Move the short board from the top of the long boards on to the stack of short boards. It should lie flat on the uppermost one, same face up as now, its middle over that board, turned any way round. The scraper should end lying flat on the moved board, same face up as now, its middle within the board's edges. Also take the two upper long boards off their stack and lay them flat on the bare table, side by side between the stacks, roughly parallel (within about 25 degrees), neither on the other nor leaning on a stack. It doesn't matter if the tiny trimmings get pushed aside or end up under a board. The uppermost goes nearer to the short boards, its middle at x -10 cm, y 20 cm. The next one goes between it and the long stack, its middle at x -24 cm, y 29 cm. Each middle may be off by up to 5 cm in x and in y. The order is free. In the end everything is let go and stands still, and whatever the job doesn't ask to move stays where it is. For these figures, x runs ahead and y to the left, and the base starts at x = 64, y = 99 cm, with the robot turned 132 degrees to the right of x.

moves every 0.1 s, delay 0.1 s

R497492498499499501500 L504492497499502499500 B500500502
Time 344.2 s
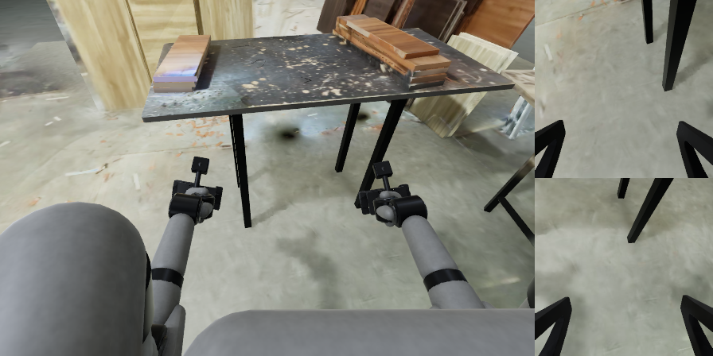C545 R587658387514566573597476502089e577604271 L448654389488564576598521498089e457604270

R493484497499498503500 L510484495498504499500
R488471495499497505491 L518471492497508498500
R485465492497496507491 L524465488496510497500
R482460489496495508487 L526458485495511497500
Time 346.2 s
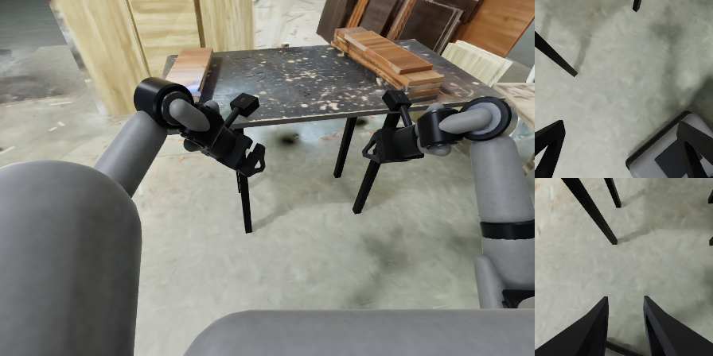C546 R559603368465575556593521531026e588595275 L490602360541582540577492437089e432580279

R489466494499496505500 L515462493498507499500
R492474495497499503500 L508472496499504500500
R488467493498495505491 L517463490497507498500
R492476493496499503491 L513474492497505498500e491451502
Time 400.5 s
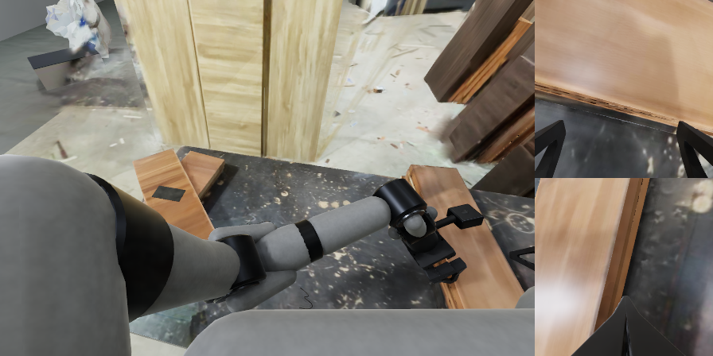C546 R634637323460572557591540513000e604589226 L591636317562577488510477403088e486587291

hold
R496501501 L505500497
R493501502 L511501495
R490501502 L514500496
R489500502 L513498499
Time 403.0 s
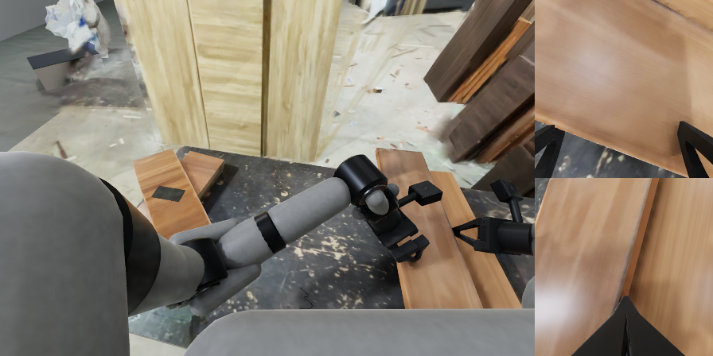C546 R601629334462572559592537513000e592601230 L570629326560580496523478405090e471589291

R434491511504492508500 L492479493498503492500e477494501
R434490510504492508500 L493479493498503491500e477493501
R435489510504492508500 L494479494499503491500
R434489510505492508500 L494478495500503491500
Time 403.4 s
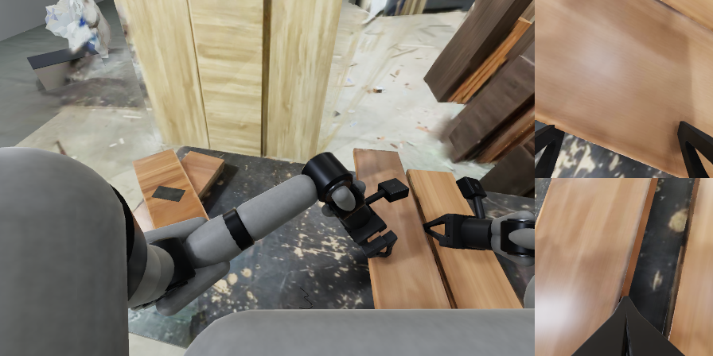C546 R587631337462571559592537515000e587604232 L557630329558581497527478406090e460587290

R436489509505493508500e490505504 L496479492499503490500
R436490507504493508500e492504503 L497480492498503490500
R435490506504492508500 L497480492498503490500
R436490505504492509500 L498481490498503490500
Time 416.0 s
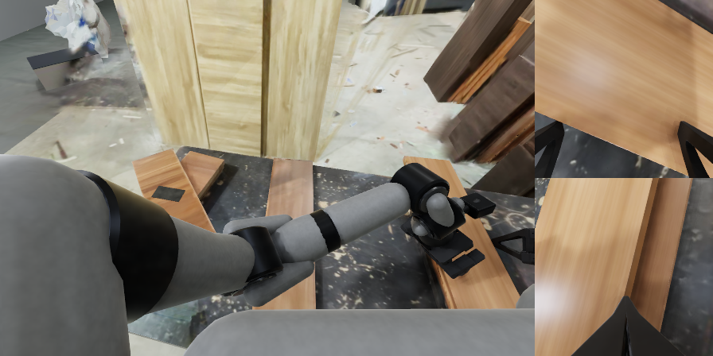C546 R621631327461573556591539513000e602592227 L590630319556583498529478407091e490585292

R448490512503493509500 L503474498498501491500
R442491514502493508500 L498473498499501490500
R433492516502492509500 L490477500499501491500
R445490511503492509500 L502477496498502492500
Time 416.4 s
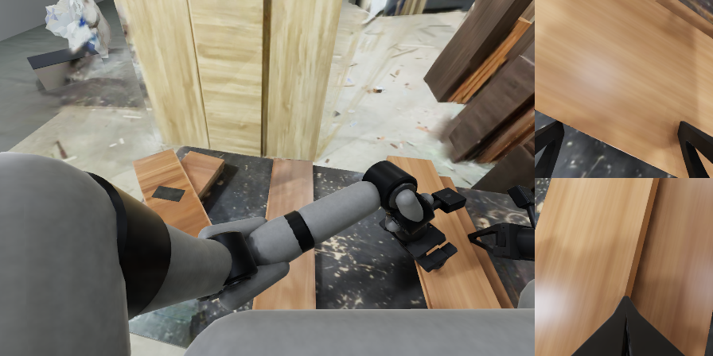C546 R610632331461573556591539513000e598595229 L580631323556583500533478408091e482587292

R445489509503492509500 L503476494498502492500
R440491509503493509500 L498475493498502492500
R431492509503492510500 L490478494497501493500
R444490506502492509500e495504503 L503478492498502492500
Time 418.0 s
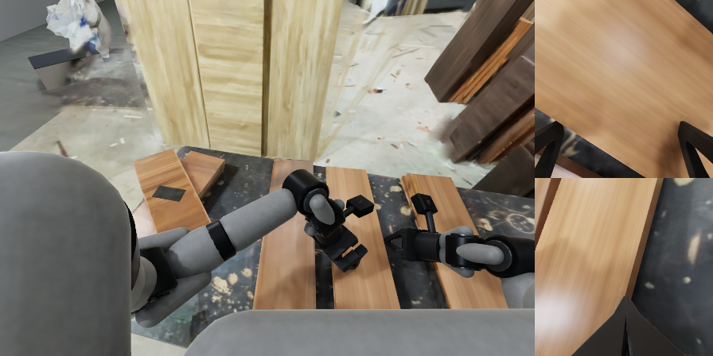C546 R570644336458572555590540516000e586605229 L542643327543590503548480414091e455589287

R469504497501494509500 L532493488498505489500
R470501496501494509500 L532489487498505489500
R475498496501495508500 L529487489498504490500
R478498496500496507500 L524488492498503492500
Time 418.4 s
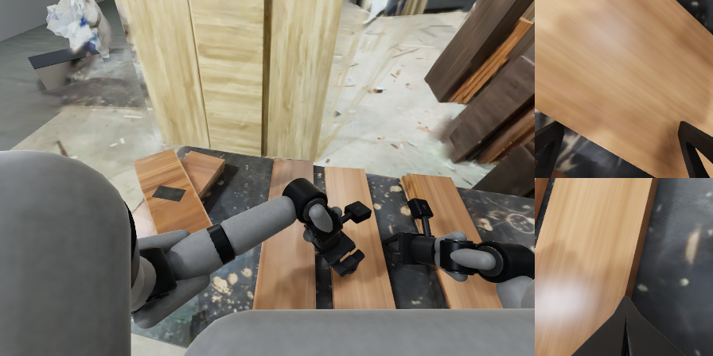C546 R570648337459572556591539516000e589603229 L542648328543590503547480414091e455588287

R486500496500497505500 L516493493499502494500
R494502495499499502500 L509498495499501497500
R503500494 L499497496
R512497494498500500500e511492497 L490495497499500499500
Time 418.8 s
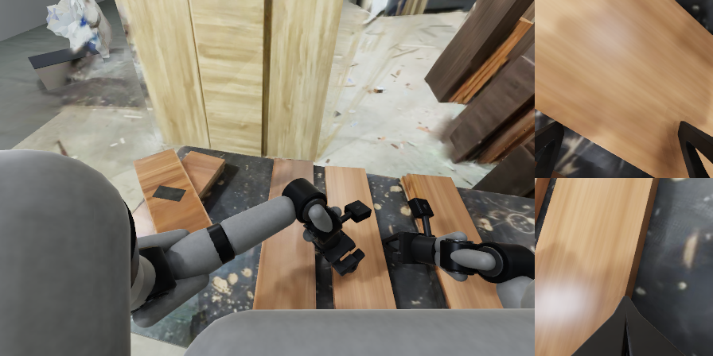C546 R571648337458571557590540517000e589603229 L543648328545589504547480414091e455588287

R509482495e509493499 L492480497
R505470497 L495467500
R499461497503499499525 L496459503501500497500
R501459498506499498525 L495459501502501494500
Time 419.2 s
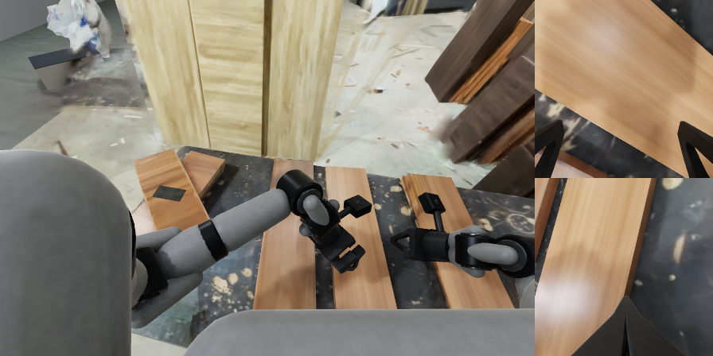C546 R574640336458571556590540516003e591601228 L542639326547588502546478414091e451587286

R503467495508499497540 L489469500504500492500
R501476493509498497540e511486480 L486475501505500491500
R501482493508498497540e531470477 L488480500504500491500
R502484493507498496539 L490482501503500491500
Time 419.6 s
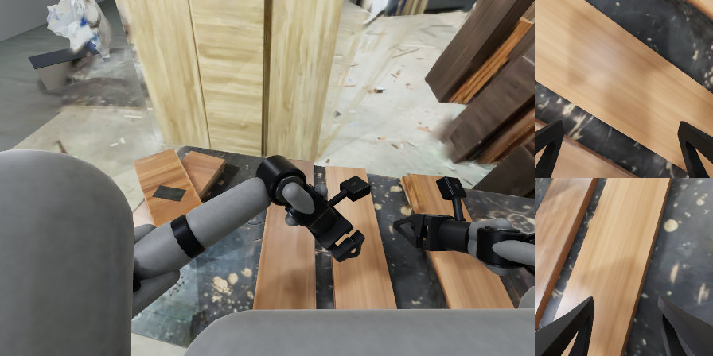C546 R575626336460564566591534522059e593599224 L539626326558581507542477412091e444585284

R500493493503498497525 L493490501501500495500
R496503493498498498510 L495498500
R496504495
R497501497
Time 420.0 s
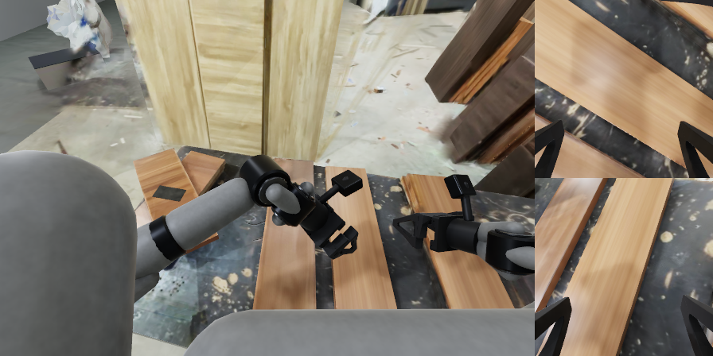C546 R577622335462562569592530525089e603589220 L537623327563577508540477412091e439583282

R497500498
R498501498
R498501498
R498501497
R498500497
R498500498
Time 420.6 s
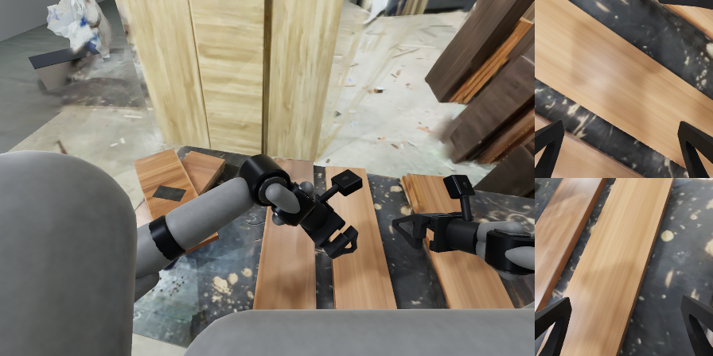C546 R576623335461562568592530525089e603589220 L537623327563577508540476412091e438583282

R498500498
R498500498
R498500498
R498500498
R498500498
R498500498
R499500498
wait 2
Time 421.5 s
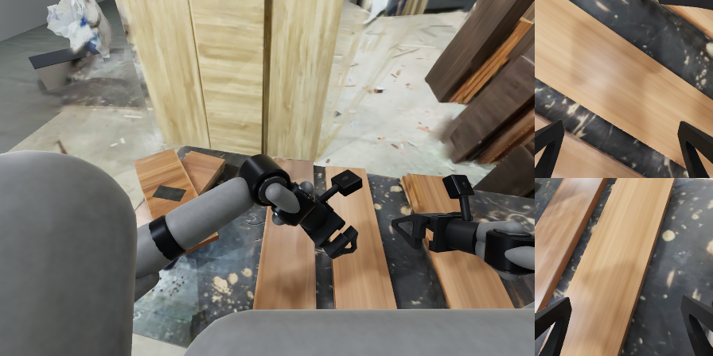C546 R576623335461562568592530525089e603589220 L537623327563577508540476412091e438583282

hold
hold
hold
hold
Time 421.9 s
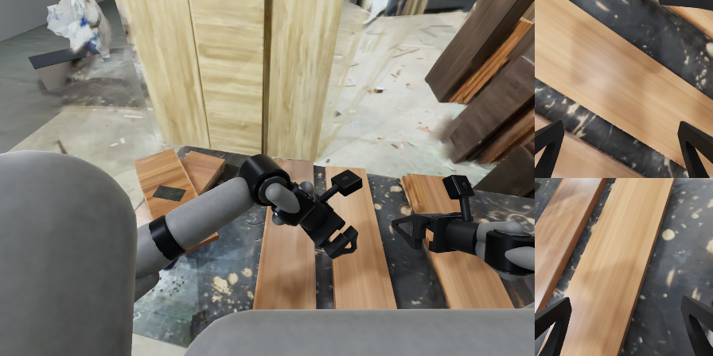C546 R576623335461562568592530525089e603589220 L537623327563577508540476412091e438583282

hold
hold
hold
hold
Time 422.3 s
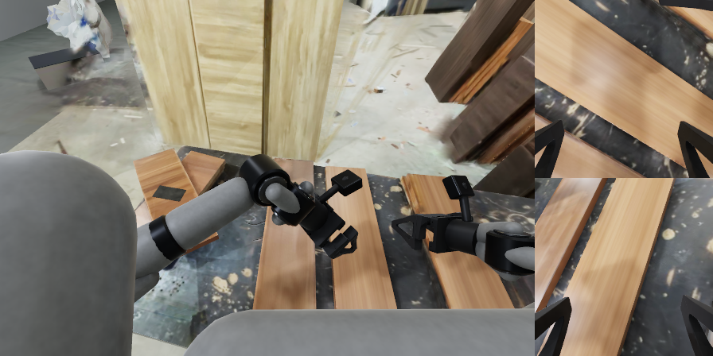C546 R576623334461563568592530525089e603589220 L537623327563577508540476412091e438583282

done
